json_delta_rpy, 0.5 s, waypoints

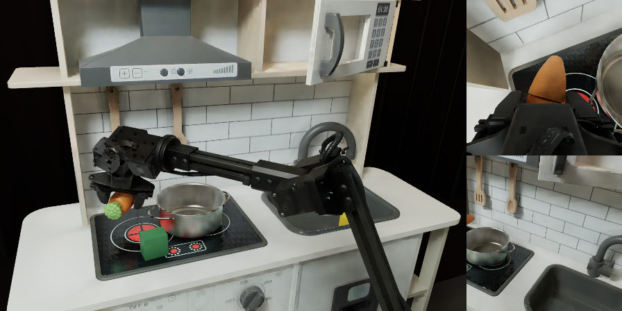R 405 248 69, 57 -5 -82, -35 -92 -19, 42. Camera -196 334 391, 83 -40 -38, -42 -91 3

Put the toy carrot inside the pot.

{"arm": {"position": {"x": -18.3, "y": -92.2, "z": 33.3}, "rotation": {"roll": 0.6, "pitch": -5.5, "yaw": -10.9}, "grip": 0.48}}
